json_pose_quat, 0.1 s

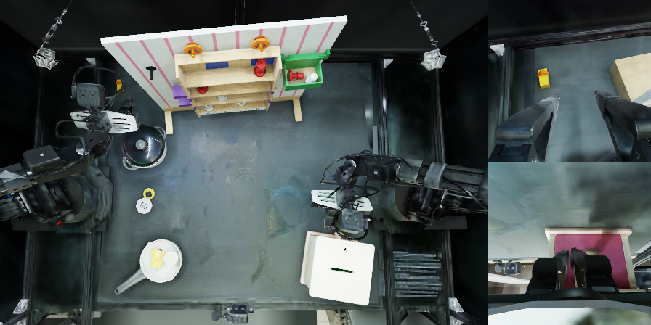R -71 -243 67, -75 12 -65, -16 -99 -1, 0. L 261 313 115, 80 -8 -60, -8 -100 2, 36. Camera 15 -2 855, 11 -1 -99, 0 -100 1
{"right": {"position": [-0.071, -0.243, 0.067], "rotation": [0.036, -0.905, 0.071, 0.418], "gripper": 0.000}, "left": {"position": [0.261, 0.313, 0.115], "rotation": [0.027, 0.894, -0.031, 0.447], "gripper": 0.036}}

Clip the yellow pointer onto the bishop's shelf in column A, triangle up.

{"left": {"position": [0.271, 0.330, 0.090], "rotation": [0.010, 0.900, -0.017, 0.436]}}
